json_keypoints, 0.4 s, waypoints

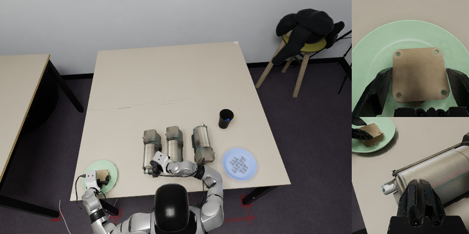R 285 106 142, 44 74 -51, 86 -51 -1, 4. L 265 387 43, 77 -3 -64, -3 -100 2, 70. Camera -86 -8 1174, 52 -2 -85, -7 -100 -2
{"right": {"points": [232.1, 17.0, 203.2, 274.7, 111.8, 142.1, 295.1, 99.5, 142.0]}, "left": {"points": [172.1, 391.0, 119.8, 263.4, 342.0, 44.2, 265.9, 432.1, 42.7]}}

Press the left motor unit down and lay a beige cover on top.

{"right": {"points": [231.7, 16.1, 200.6, 272.1, 110.0, 136.5, 292.3, 98.2, 136.3]}, "left": {"points": [172.2, 391.1, 125.6, 265.4, 363.0, 51.1, 266.3, 412.4, 50.1]}}
